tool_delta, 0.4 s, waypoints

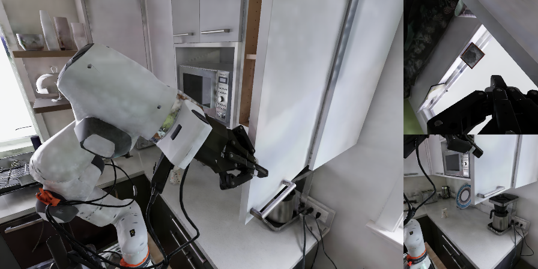R 113 219 316, 80 59 16, 23 -53 81, 0. Camera 897, 0 40 91, 100 0 0

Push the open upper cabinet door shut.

R493514506499499502500
